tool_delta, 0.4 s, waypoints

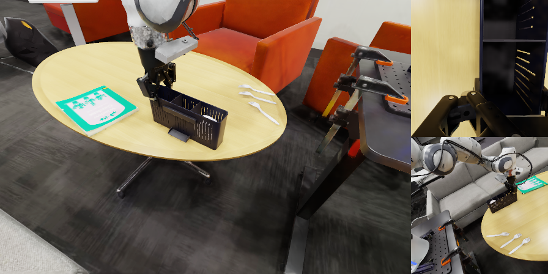R -121 365 536, 9 99 -7, -52 -1 -86, 60. Camera 453, 2 70 71, 100 -3 0

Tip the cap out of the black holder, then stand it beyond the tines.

R520505430472479490460
